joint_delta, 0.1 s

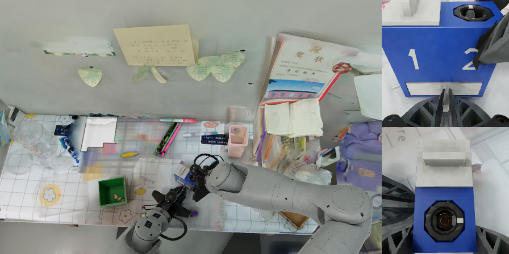R joints -13 -47 -23 -107 78 36 -10, 377 -22 58, 22 40 -89, 88 -48 0, 44. L joints 108 -67 -57 -107 -14 22 9, 361 17 19, 73 -40 -56, -48 -88 0, 8. Camera 66 -32 1227, 41 2 -91, 4 -100 -1

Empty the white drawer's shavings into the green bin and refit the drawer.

R500500500499501500501486 L497498501502501502501492
